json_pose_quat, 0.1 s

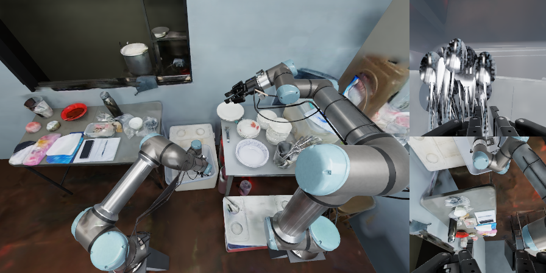R 600 -107 399, 14 81 -57, -98 18 0, 45. L 635 71 -338, 0 1 -100, -10 99 1, 14. Camera -97 50 971, 62 -3 -78, -7 -100 -1
{"right": {"position": [0.600, -0.107, 0.399], "rotation": [0.353, -0.569, 0.680, 0.298], "gripper": 0.045}, "left": {"position": [0.635, 0.071, -0.338], "rotation": [0.000, 0.051, -0.999, -0.003], "gripper": 0.014}}

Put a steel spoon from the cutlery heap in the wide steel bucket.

{"left": {"position": [0.635, 0.071, -0.345], "rotation": [0.001, 0.051, -0.999, -0.003], "gripper": 0.015}}
